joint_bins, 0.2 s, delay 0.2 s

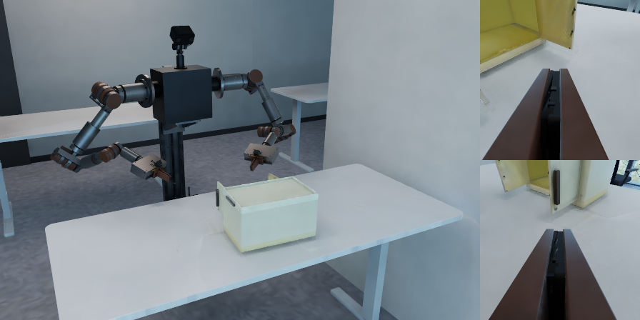R joints -105 53 110 -127 60 46 -12, 632 -336 144, 80 49 -34, 52 -85 0, 0. L joints -118 -74 138 -96 -27 31 -7, 723 47 146, 49 -80 -34, -85 -53 0, 0. Torso joints 503. Base. Camera 2300 -993 869, -80 49 -34, 52 85 0

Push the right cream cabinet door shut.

128 128 128 128 128 128 128 0 128 128 128 128 128 128 128 0 128 136 128 129
